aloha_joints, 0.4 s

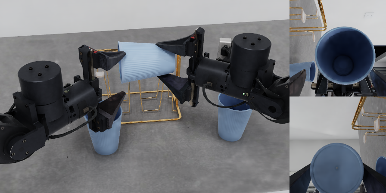R joints 41 63 21 43 -9 89, 254 -38 228, 62 78 -2, -2 -1 -100, 65. L joints -50 54 17 36 -2 -89, 222 44 220, 67 -74 -4, 2 -3 100, 86. Camera -340 74 598, 79 -11 -61, -13 -99 0
[-0.877, 0.937, 0.295, 0.621, -0.035, -1.551, 0.98, 0.722, 1.107, 0.368, 0.745, -0.163, 1.561, 0.73]

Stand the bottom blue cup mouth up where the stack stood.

[-0.863, 1.103, 0.365, 0.749, -0.011, -1.553, 1.00, 0.722, 1.107, 0.368, 0.745, -0.163, 1.561, 0.28]
